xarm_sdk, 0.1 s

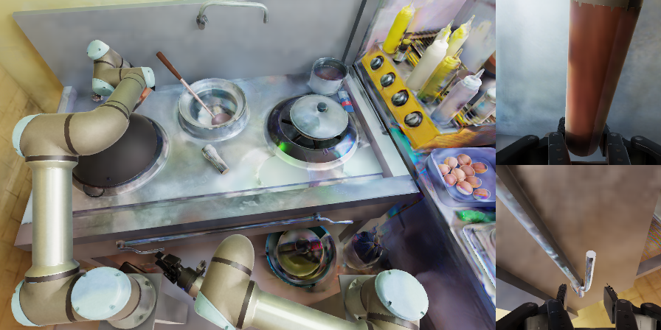R 153 344 -117, 51 86 -1, -35 20 -91, 44. L 918 486 35, 33 -30 -89, 7 95 -30, 36. Camera -86 13 944, 53 0 -85, 0 -100 1
right.set_servo_cartesian([153.1, 344.3, -117.2, -90.4, 24.0, -31.1])
right.set_gripper_position(430)
left.set_servo_cartesian([917.7, 485.8, 35.3, -161.7, 19.6, -178.0])
left.set_gripper_position(349)

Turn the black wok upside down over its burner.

right.set_servo_cartesian([153.1, 344.2, -117.4, -90.4, 23.9, -31.0])
right.set_gripper_position(429)
left.set_servo_cartesian([919.6, 483.7, 30.9, -161.7, 19.9, -178.0])
left.set_gripper_position(50)
